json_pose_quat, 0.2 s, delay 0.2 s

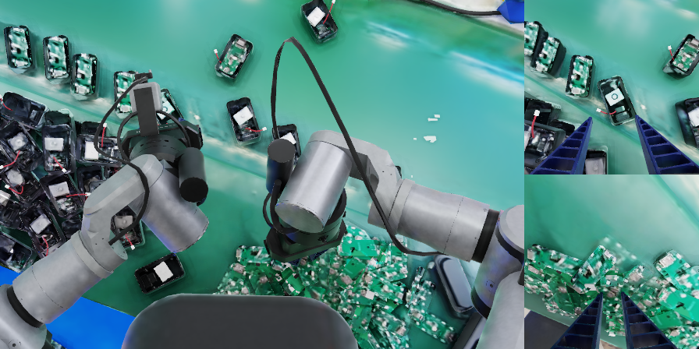R 231 -105 28, -22 4 -97, 33 -94 -11, 25. L 444 129 69, 63 13 -77, 20 -98 0, 57. Camera 137 -38 1142, 21 0 -98, 1 -100 0
{"right": {"position": [0.231, -0.105, 0.028], "rotation": [0.040, -0.978, -0.174, 0.104], "gripper": 0.025}, "left": {"position": [0.444, 0.129, 0.069], "rotation": [0.036, -0.935, -0.093, -0.340], "gripper": 0.057}}

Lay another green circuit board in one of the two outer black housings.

{"right": {"position": [0.230, -0.111, 0.057], "rotation": [0.043, -0.980, -0.161, 0.107], "gripper": 0.000}, "left": {"position": [0.450, 0.120, 0.068], "rotation": [0.069, -0.920, -0.191, -0.336], "gripper": 0.058}}
